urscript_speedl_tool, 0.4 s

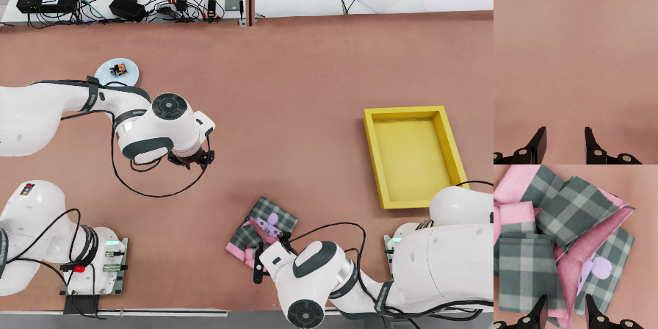R 86 950 99, -5 88 47, 7 -46 88, 40. L -180 875 333, -2 100 1, 100 2 4, 40. Camera 1028, -2 93 36, 100 2 0

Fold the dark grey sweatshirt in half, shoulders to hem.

speedl(in_tool([0.000, -0.002, 0.000, 0.01, 0.00, 0.00]), a=5) # right
rq_move(141) # right
speedl(in_tool([0.000, 0.000, -0.002, -0.01, -0.01, 0.00]), a=5) # left
rq_move(139) # left
